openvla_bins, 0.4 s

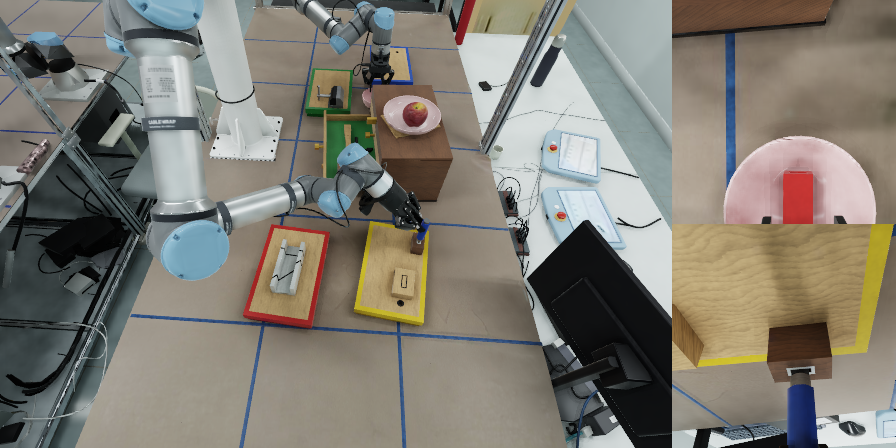R 253 5 1027, 70 60 38, 36 -76 55, 23. L 179 -600 1541, -1 58 82, -100 -7 3, 46. Camera 1006, 1 -57 -82

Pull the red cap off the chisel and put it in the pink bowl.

128 130 130 128 128 128 0 128 128 128 128 128 128 133
